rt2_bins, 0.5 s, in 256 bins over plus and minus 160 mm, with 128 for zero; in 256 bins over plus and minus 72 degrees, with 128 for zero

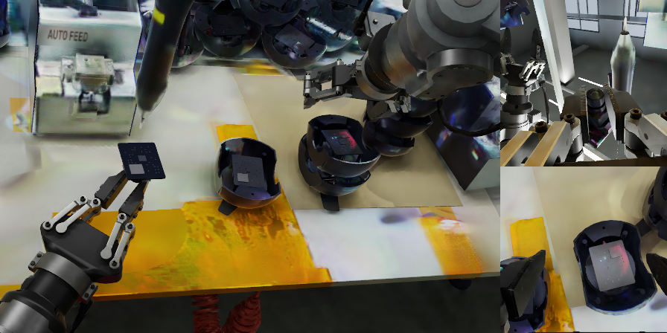R 616 -236 113, 43 -10 -90, -18 -98 2, 88. L 513 36 112, 74 -62 26, 64 77 0, 15. Camera -5 216 737, 61 -35 -71, -23 -94 27

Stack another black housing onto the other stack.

0 168 34 143 128 134 123 33 128 128 128 128 128 128 255
